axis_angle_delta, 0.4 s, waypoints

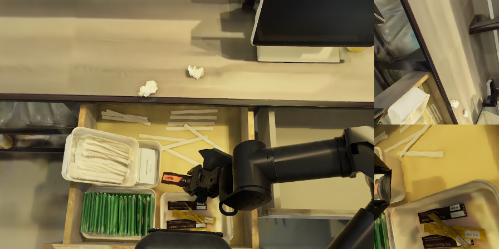R 280 -17 -42, 14 43 -89, -97 26 -3, 33. L 265 532 198, 70 -40 -59, -50 -86 -2, 105. Camera 143 -10 904, 31 1 -95, 2 -100 0

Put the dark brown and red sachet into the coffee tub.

right position: -9.6 -2.4 0.8; rotation: -0.50 0.16 0.85 19.6; gripper: 0.0
